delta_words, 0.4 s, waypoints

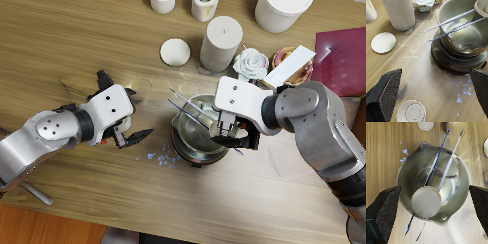R 94 522 133, -56 82 13, 24 0 97, 71. L -42 550 150, 71 60 37, 43 4 -90, 71. Camera 705, 6 97 23, 100 -6 0

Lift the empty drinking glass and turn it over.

R left 38 up 17 away 6 ccw 5 tipleft 23 open 1 L left 48 down 40 away 10 tipnear 1 ccw 2 tipleft 15 open 1
